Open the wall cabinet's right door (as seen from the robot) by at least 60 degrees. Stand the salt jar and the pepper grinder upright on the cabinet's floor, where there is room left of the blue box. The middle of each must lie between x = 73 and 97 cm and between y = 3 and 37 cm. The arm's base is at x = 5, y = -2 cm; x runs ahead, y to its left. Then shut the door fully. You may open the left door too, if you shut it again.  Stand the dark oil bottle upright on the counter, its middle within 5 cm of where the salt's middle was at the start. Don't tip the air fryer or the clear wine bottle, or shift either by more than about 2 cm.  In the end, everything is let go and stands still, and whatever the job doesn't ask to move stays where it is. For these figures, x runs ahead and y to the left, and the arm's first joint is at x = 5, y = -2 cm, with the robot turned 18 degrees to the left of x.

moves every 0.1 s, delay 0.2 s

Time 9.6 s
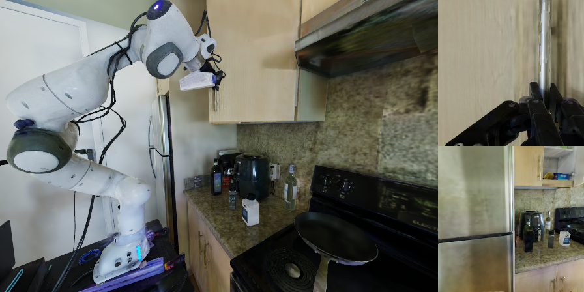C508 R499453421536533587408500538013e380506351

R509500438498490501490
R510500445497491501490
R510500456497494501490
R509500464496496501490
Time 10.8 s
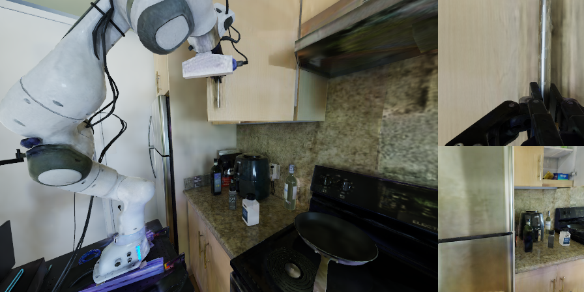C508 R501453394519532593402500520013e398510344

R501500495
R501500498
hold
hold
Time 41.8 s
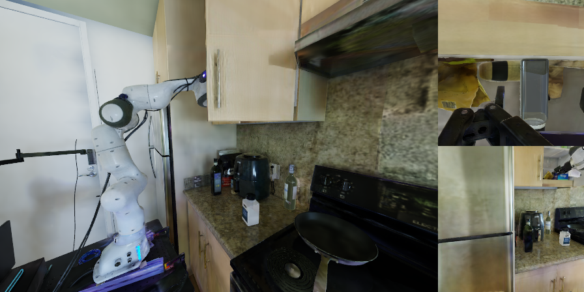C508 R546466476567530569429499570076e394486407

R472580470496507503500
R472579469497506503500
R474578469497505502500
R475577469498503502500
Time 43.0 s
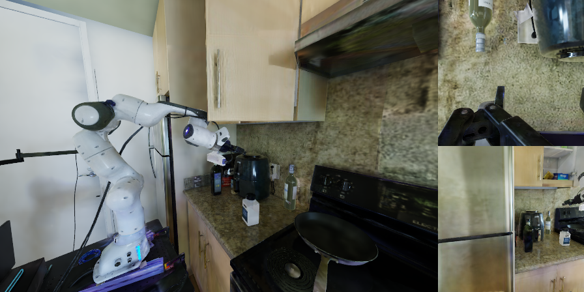C508 R533539449574540554441499581076e378488397

R495571476502492497505
R499571474503490496506
R502571473503489496500
R505572472504487495500
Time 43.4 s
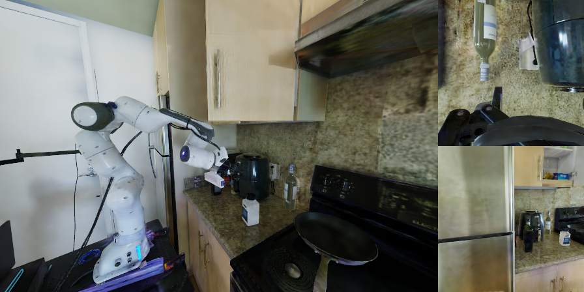C508 R530561440572539558438499578080e383487396

R508572472505486495500
R511572472506484494500
R512573473505481495500
R513561478504482496505
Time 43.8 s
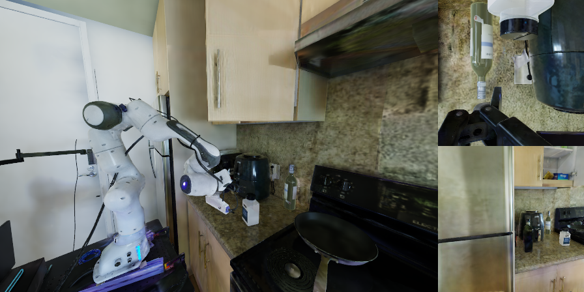C508 R530582431567533567430499571081e397486397

R514550483503484497505
R512532493502488498500
R508518500501491499500
R504506504500493500500
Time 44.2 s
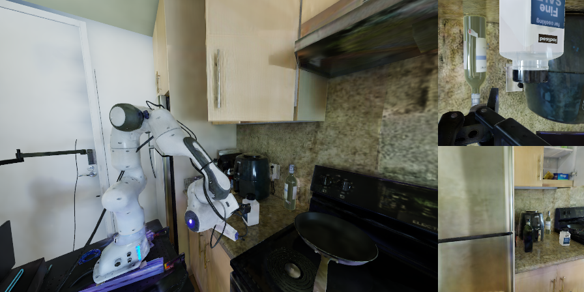C508 R532599423560526576421499562087e420490398

R500499505500494500500
R498495505500495500500
R497496505500495500500
R497497503501496500500
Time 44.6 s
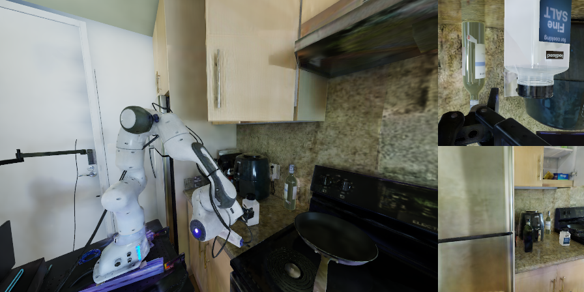C508 R534603422557526578419500559087e427492399

R498498502
hold
R500502502
R501502502
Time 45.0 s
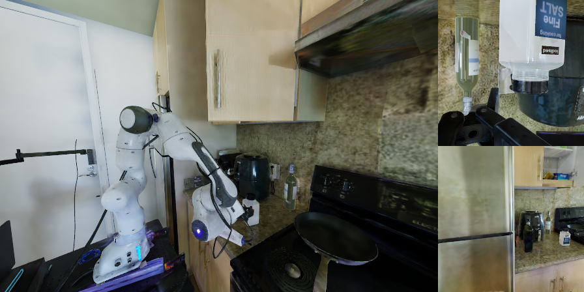C508 R533601423555525580417501556087e427492399

R501502501
hold
hold
hold
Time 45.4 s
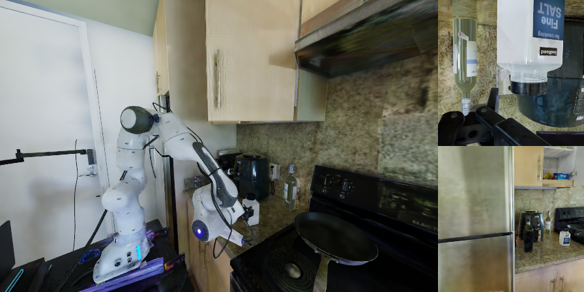C508 R533602423554525580417500556087e428493399

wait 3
R505499507
R509499513
R518500525
R525501534
R522503528
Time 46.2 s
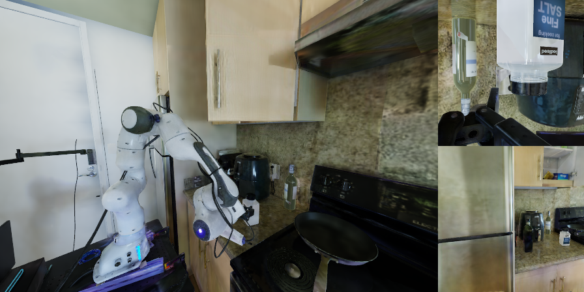C508 R534601425553525581417500555087e429493399

R523506528
R522506523498503501500
R520505517498503501500
R518505517498503501500
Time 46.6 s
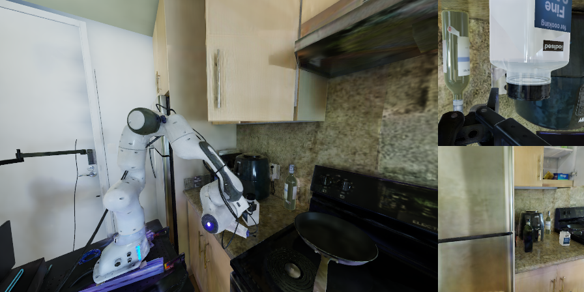C508 R539601434552524582416499554087e431494402

R517505515498503501500
R516505514499504501500
R514505512499504501500
R512505508499503501500
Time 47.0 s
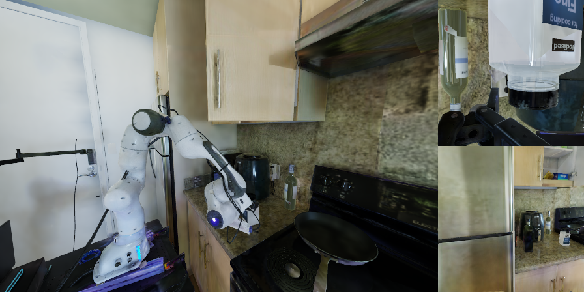C508 R543601439552524582415499553087e433495404

R511505507498503501500
R511504506498503501500
R511504507498504501500
R511504508499504500500
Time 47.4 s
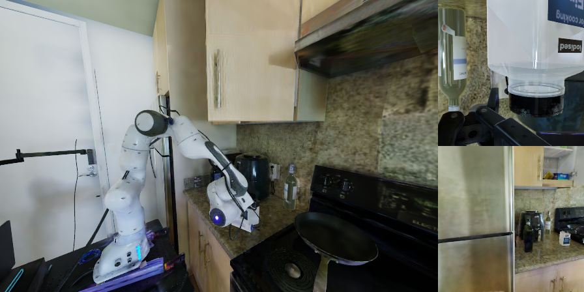C508 R545601442552524582415499553087e435496406

R509504508499503500500
R507505505499503501500
R506505502498503501500
R506504500498504501500
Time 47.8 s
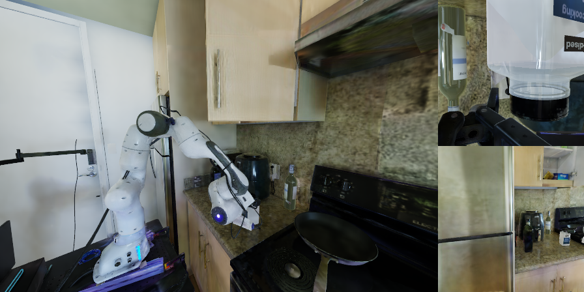C508 R547601444552524582416499554087e435496406

R505503500498504500500
R505503501499503500500
R503502501
R502502500
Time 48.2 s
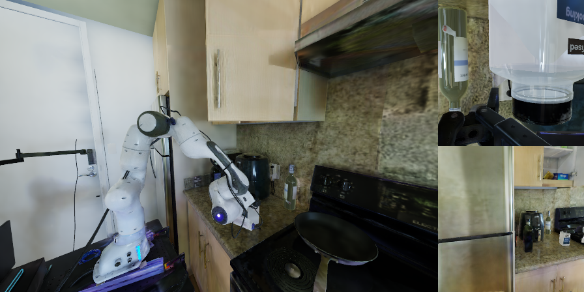C508 R548601444553525581416499555087e436496407

R501501499
hold
hold
hold
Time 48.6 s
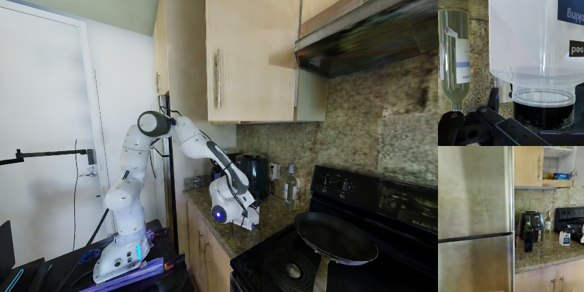C508 R548602445554525580417499556087e436496407

R500500499499500499460
R500500499499500499460
R500500499500500499460
R500499499500500500460
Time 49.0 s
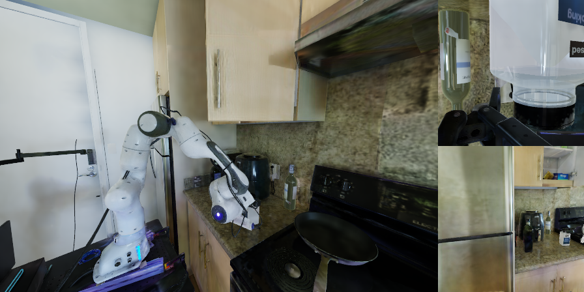C508 R548602445554525580417499556079e436496407

R500500499500500500460
R499500500500500500460
R499500500500500500460
R499500500500500500460
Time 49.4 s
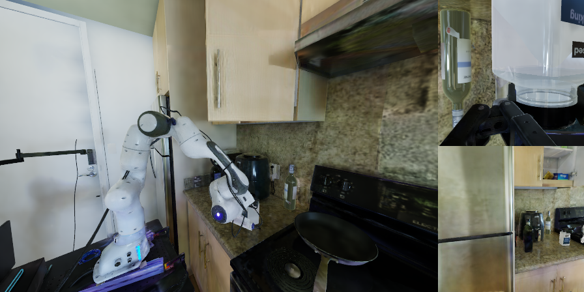C508 R548602445554525580417500556055e436496407

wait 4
R499490500
R499479500
R496460508
R493440516500498500490
R485426533502496500490
